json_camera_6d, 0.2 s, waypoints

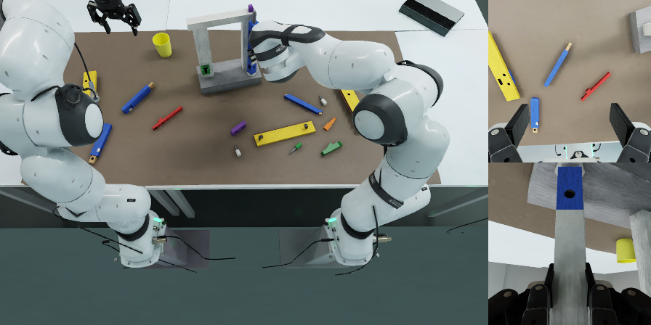R 36 -443 1120, -48 -32 82, -78 57 -24, 29. L -406 -432 951, -2 42 91, 100 9 -2, 88. Camera 1034, 0 -40 -92
{"right": {"position": [0.036, -0.443, 1.120], "rotation": [0.388, 0.758, 0.525, -0.784, 0.570, -0.244], "gripper": 0.029}, "left": {"position": [-0.406, -0.432, 0.951], "rotation": [0.085, -0.903, 0.421, 0.996, 0.087, -0.015], "gripper": 0.088}}

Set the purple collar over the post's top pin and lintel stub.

{"right": {"position": [0.036, -0.444, 1.125], "rotation": [0.394, 0.757, 0.521, -0.783, 0.573, -0.240], "gripper": 0.000}, "left": {"position": [-0.406, -0.432, 0.951], "rotation": [0.085, -0.903, 0.421, 0.996, 0.087, -0.015], "gripper": 0.088}}
